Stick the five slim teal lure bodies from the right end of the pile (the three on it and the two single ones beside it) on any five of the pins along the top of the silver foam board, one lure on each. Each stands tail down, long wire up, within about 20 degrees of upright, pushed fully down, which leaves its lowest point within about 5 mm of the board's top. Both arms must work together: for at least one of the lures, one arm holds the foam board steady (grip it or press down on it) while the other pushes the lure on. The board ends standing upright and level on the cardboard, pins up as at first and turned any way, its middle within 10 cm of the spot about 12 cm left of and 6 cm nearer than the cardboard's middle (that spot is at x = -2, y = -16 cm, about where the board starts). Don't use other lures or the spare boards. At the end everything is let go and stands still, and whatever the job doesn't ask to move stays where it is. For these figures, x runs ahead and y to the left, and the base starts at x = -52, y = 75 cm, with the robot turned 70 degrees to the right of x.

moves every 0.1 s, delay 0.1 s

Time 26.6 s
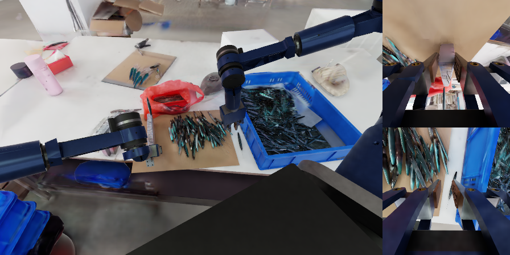C548 R547647381520594527595474518020 L460660362490581557401500483025 E473548

R521517500496516503500
R513520503498506501500
R507516502
R504511501
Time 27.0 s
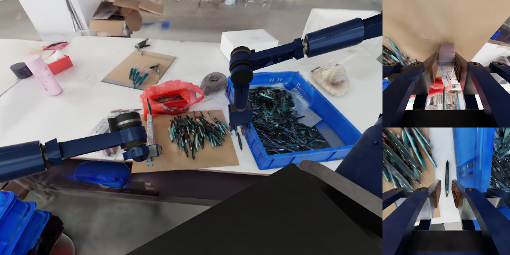C548 R555654380520596517598480499020 L460660362490581557401500483025 E473548

R502505500
hold
hold
hold
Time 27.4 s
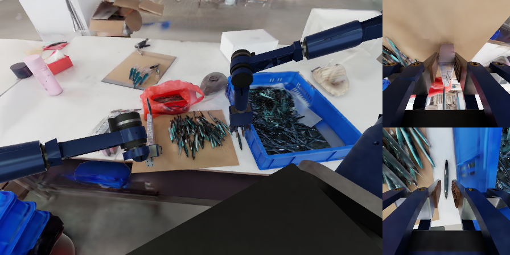C548 R556656380520596516598479498020 L460660362490581557401500483025 E473548

R501504501
R502508501
R504514502500501500500
R505519503
R505518502
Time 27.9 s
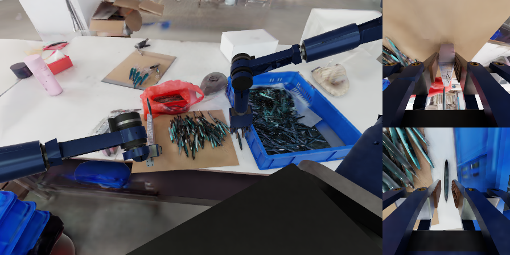C548 R557661381520597517598480498020 L460660362490581557401500483025 E473548

R505517502
R504513502
R503509501
R501506500
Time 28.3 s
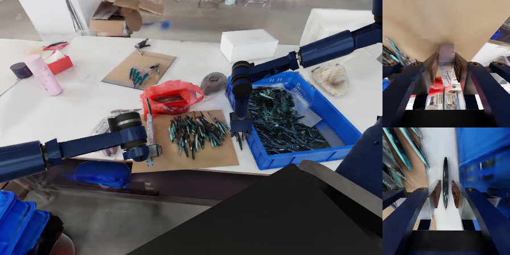C548 R558667382520596516598480498020 L460660362490581557401500483025 E473548

R501504500
R501502500
hold
hold
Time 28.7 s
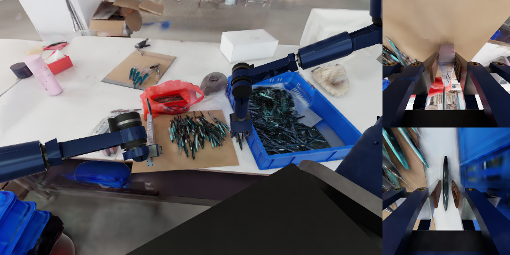C548 R559668383520597516598480498020 L460660362490581557401500483025 E473548

hold
R500500500500501500481
R500500500500501500481
R500500501500500500490
R500500500500500500490
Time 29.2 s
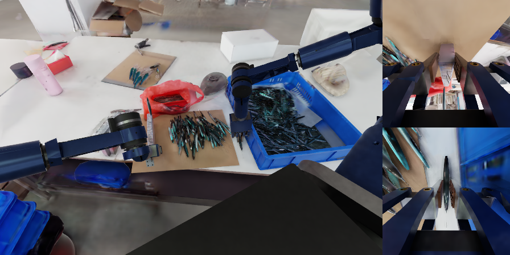C548 R558668383520597516598480497011 L460660362490581557401500483025 E473548

R500500500500500500490
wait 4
R498495500
R497490499
R492479499
R489469500
R482459501501498500490
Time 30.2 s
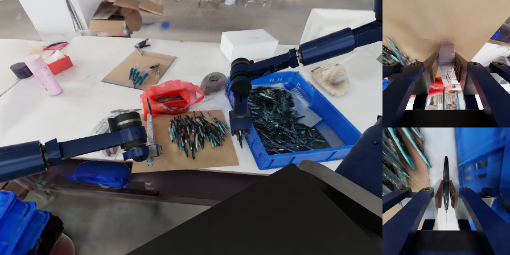C548 R557662382521596516598479497011 L460660362490581557401501483025 E473548

R476452500502496499490
R473461503505489498490
R471471505507481497490
R467481506510471493490
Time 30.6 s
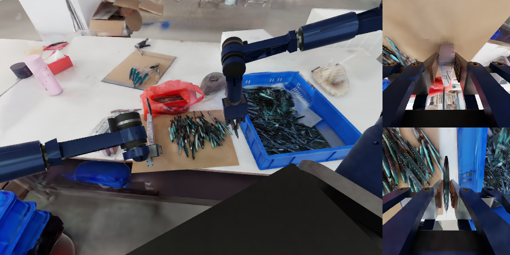C548 R547645383522595523597476508011 L460660362490581557401501483025 E473548

R463490508513463491490
R464494507513462489490
R466495506512464487490
R464495506513462485490
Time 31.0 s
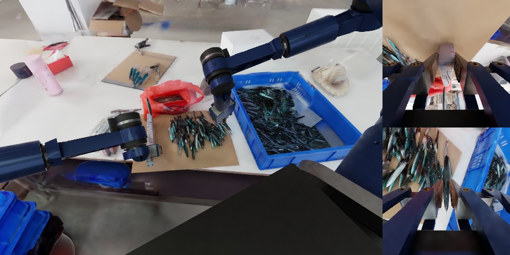C548 R533639387516585551575456549011 L460660362490581557401500483025 E473548

R463495506514460483490
R464496507515462483490
R466496506515465483490
R466496505516465480490
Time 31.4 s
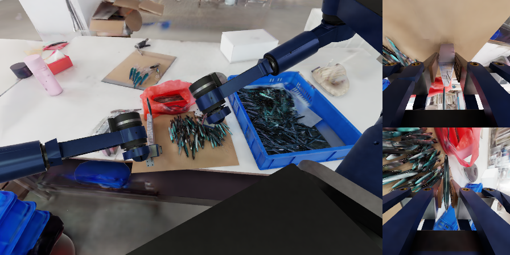C548 R517636391499568573523429566011 L460660362490581557401501483025 E473548

R464495507518464478490
R466497505518466478490
R467496506518468480490
R467496506521468478490
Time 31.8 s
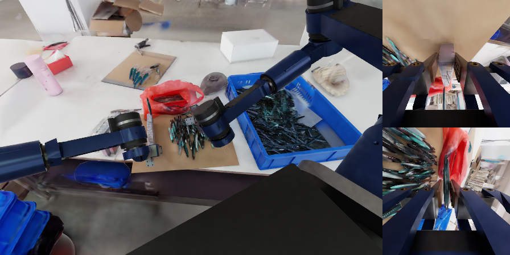C548 R501633394476550583465416540011 L460660362490581557401501483025 E473548

R466496507524468477490
R468498506523470478490
R469495507524472479490
R468495508527472479490
